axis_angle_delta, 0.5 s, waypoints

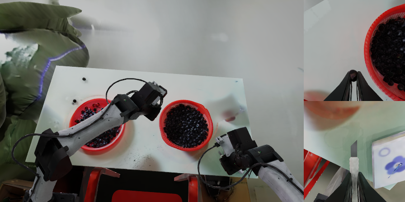R 199 -315 89, 9 4 -100, 52 -85 2, 11. L 400 -8 134, 42 -35 -84, -59 -81 5, 11. Camera 58 -12 909, 43 2 -90, 7 -100 1

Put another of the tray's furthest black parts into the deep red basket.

right position: 5.2 -5.4 2.5; rotation: 0.39 -0.38 0.84 6.6; gripper: 0.0
left position: -2.1 -8.6 0.7; rotation: -0.26 -0.43 -0.86 16.1; gripper: 0.0
